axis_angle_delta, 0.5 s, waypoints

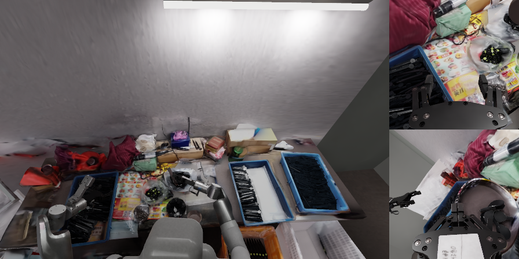R 509 84 199, 31 94 10, 64 -13 -76, 1. L 360 436 258, 78 -30 -56, -35 -93 0, 70. Camera -89 -31 1218, 70 1 -71, 5 -100 4

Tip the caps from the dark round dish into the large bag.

right position: 1.1 -1.6 0.1; rotation: 0.85 0.53 -0.03 9.0; gripper: 0.0
